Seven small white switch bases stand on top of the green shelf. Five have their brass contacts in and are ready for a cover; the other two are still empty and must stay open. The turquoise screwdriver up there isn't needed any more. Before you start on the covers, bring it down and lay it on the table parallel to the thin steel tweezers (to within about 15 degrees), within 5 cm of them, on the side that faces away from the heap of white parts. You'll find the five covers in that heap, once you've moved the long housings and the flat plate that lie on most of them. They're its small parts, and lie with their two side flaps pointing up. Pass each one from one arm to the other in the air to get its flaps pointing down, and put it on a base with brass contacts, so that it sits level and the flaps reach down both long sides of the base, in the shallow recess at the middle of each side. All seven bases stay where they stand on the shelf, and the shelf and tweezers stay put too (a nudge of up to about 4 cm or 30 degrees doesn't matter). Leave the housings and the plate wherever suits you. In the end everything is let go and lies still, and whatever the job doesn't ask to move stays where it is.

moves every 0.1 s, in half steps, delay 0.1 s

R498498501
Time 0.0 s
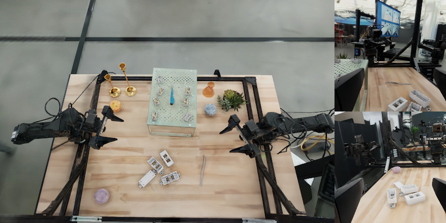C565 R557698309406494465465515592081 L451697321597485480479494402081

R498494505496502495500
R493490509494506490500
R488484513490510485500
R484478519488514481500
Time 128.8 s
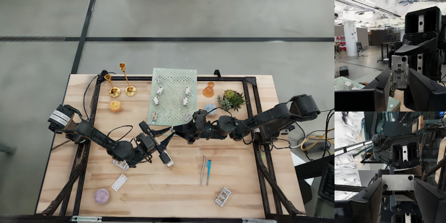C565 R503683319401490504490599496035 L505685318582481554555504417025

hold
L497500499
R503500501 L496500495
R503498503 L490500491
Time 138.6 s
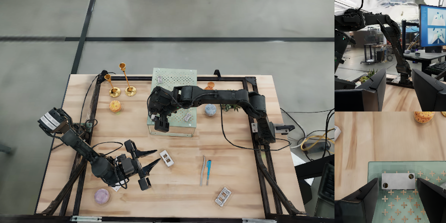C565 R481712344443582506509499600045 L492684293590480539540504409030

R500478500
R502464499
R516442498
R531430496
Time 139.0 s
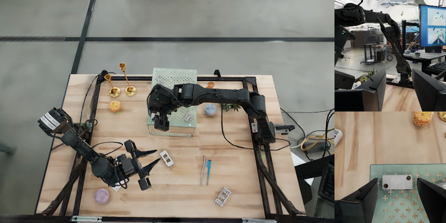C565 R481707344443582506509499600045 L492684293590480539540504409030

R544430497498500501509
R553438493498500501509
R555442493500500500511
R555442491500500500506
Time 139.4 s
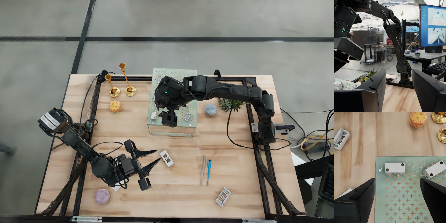C565 R490694343443582506509500600053 L492684293590480539540505409030

R543456493500500500505
R529470497
R513484499
R504492498
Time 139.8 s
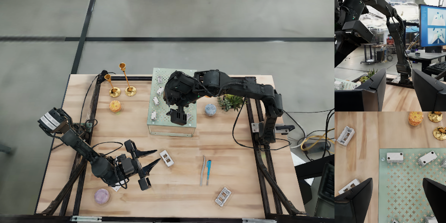C565 R497686342443582506509500600059 L492684293590480539540505409030

hold
hold
hold
hold
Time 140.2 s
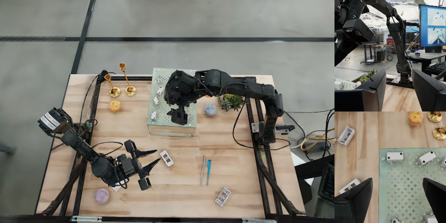C565 R498685342443582506509500600059 L492684293590480539540504409030

hold
hold
hold
hold
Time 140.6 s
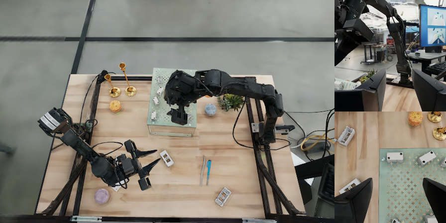C565 R498685342443582506509500600059 L492684293590480539540504409030

hold
hold
hold
hold
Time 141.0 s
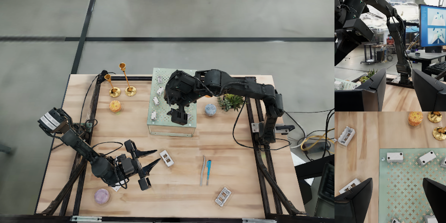C565 R498685342443582506509500600059 L492684293590480539540504409030

hold
hold
hold
hold
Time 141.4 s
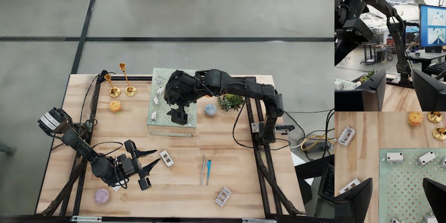C565 R498685342443582506509500600059 L492684293590480539540504409030

done
